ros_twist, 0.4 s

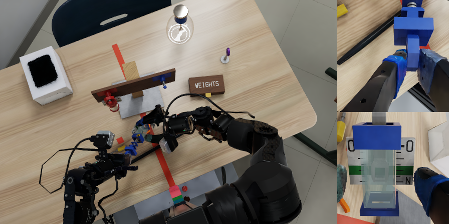R 276 23 84, 26 92 -30, 67 6 74, 51. L 212 88 137, 17 -57 -81, -43 -78 46, 8. Camera 76 21 1105, 21 -9 -97, -39 -92 0

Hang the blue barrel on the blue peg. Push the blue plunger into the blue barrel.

right_twist: {linear: {x: 0.000, y: 0.000, z: 0.000}, angular: {x: 0.00, y: 0.00, z: 0.00}}
right_gripper: {position: 0.037}
left_twist: {linear: {x: 0.002, y: -0.003, z: -0.001}, angular: {x: 0.00, y: 0.00, z: 0.00}}
left_gripper: {position: 0.000}
